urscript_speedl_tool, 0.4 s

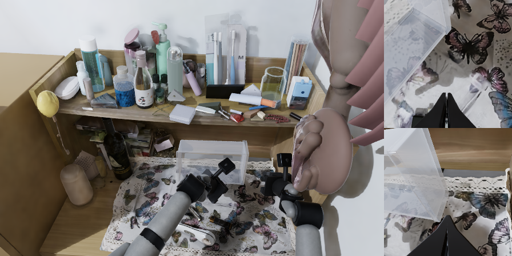R 270 673 540, -23 46 86, 97 18 16, 0. L 124 738 526, 56 74 38, 55 1 -83, 2. Camera 803, 1 65 76, 100 -2 0

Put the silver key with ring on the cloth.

speedl(in_tool([0.000, 0.000, 0.000, 0.00, 0.00, 0.00]), a=5) # right
rq_move(255) # right
speedl(in_tool([0.020, -0.032, 0.072, 0.11, 0.08, -0.15]), a=5) # left
rq_move(255) # left
